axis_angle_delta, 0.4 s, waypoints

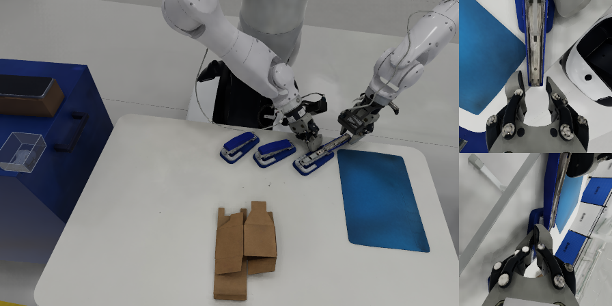R 361 156 18, 50 61 -62, 39 48 78, 0. L 309 264 17, 21 -27 -94, -78 -62 0, 37. Camera 926 -90 729, -59 -2 -81, -7 100 3

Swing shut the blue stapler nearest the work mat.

right position: -0.4 -0.5 -0.9; rotation: -0.85 0.50 0.17 0.7
left position: 0.1 0.0 -0.2; rotation: 0.08 -0.05 1.00 0.4; gripper: 3.0
